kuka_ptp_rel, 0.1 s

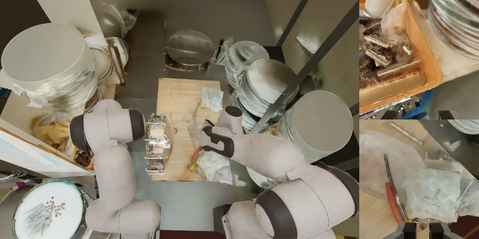R joints -2 -9 22 -159 22 140 93, 326 -118 215, -19 12 -97, -72 -69 5, 11. L joints -1 33 20 -147 -38 198 22, 395 511 102, 17 41 -90, 96 -26 6, 34. Camera -13 57 1205, 44 0 -90, 2 -100 0

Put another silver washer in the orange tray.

R: PTP_REL {A1 -0.02, A2 2.43, A3 0.57, A4 0.46, A5 -2.00, A6 2.43, A7 0.58}
R: GRIP(41.9)
L: PTP_REL {A1 1.97, A2 -2.40, A3 -2.11, A4 -0.29, A5 3.02, A6 -2.73, A7 2.22}
L: GRIP(35.1)
